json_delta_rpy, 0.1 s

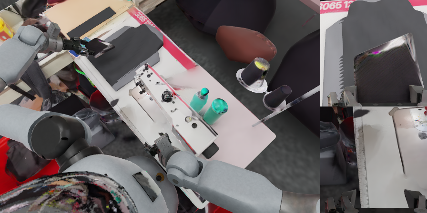R 202 139 232, 6 58 -81, 99 -11 0, 66. L 274 720 212, 70 -8 -71, -12 -99 0, 67. Camera 118 -10 1069, 23 27 -94, 76 -65 0

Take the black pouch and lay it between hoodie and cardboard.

{"right": {"grip": 0.66}, "left": {"position": {"x": 4.6, "y": 9.8, "z": -2.4}, "rotation": {"roll": -0.1, "pitch": 0.0, "yaw": 2.2}, "grip": 0.40}}
